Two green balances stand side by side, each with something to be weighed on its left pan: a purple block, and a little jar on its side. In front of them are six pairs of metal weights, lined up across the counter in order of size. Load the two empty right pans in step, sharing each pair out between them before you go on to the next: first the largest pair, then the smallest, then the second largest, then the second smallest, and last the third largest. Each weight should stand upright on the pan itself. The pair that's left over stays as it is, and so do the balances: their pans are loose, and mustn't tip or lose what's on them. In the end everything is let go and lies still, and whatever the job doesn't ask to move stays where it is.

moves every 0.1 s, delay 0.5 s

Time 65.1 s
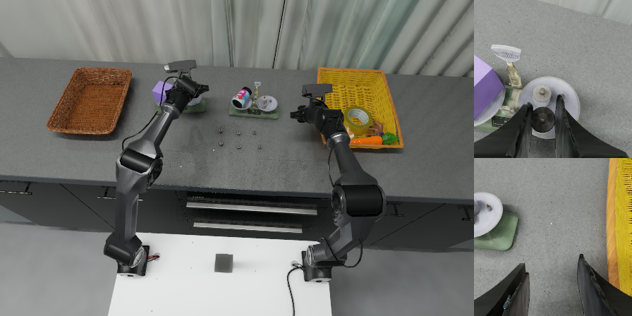C560 R565692411497571570600498506036 L459692435486571569598500520020

R500502500
hold
hold
hold
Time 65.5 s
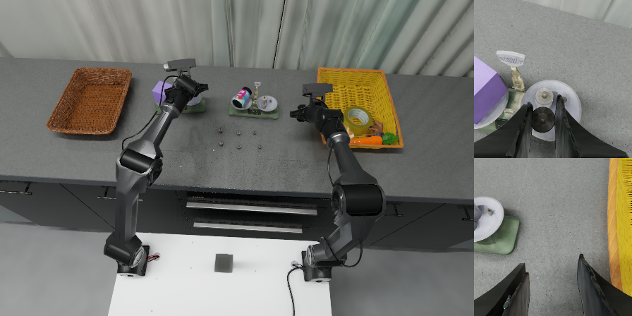C560 R564692412496570571600500505036 L459692435486571569598501520020

hold
hold
hold
hold
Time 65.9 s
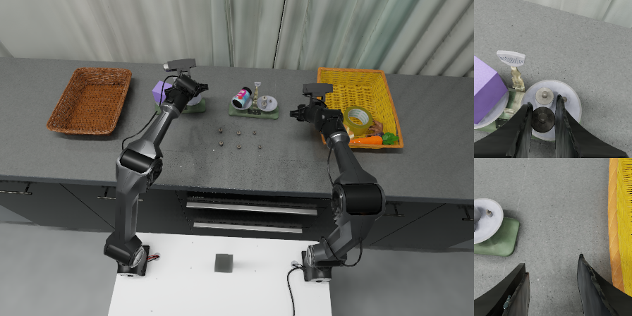C560 R564692412496570571600501504036 L459692435485571569598501520020

L499510503
L499519507
L499531510
L499541512
L498539511
L498532508
L499522506
